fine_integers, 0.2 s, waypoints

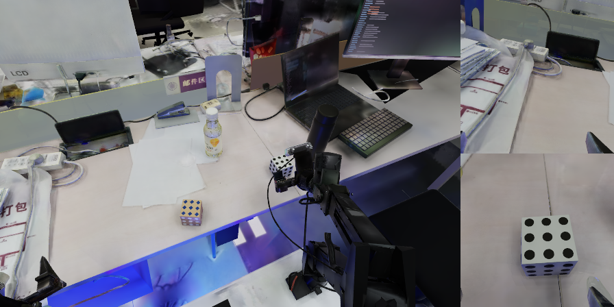R 277 -390 95, 82 -4 -58, -7 -100 -3, 88. L 242 314 157, 99 3 -13, 5 -99 15, 88. Camera -109 -6 750, 60 -28 -75, -41 -91 1
27670,-38952,9549,27819,-1128,14412,8780,24207,31426,15730,22971,2087,20126,8780

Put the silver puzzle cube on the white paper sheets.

28490,-40349,8602,28636,-697,12950,8780,24207,31426,15731,22970,2087,20126,8780
